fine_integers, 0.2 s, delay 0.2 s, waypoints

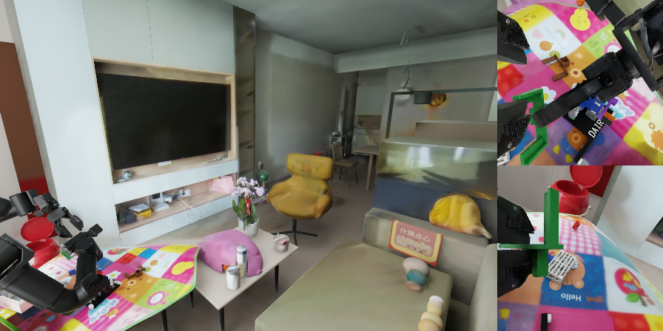R 406 130 228, 32 71 -63, 17 -70 -69, 7. L 421 142 339, 22 -51 -83, -66 55 -51, 44. Camera -243 -1218 1021, 89 39 -24, 41 -91 0
40551,12974,22756,-22994,-421,-4636,703,42131,14210,33856,-11835,27594,-9153,4435

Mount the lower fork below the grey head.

40184,14782,21556,-24432,-203,-3811,0,39997,16544,32856,-12224,26625,-8850,3220
